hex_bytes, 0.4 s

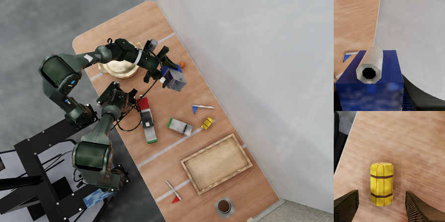R -182 1074 231, -7 100 4, 60 1 80, 56. L 17 952 354, 85 48 -21, 51 -68 53, 48. Camera 1102, 0 98 20, 100 0 0

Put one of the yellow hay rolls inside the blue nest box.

7FC8028388008008006EA800800800800800800F71
